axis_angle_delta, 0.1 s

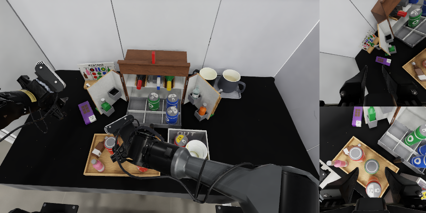R 232 53 114, 40 30 -87, 60 -80 0, 70. L 336 273 243, 72 3 -69, -51 -67 -55, 39. Camera 21 -49 638, 57 1 -82, 2 -100 0

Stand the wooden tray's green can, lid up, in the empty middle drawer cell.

right position: 0.0 0.0 0.0; rotation: -0.44 0.83 -0.34 0.1; gripper: 7.1
left position: -1.2 0.7 -0.6; rotation: -0.77 0.08 0.63 13.5; gripper: 4.0
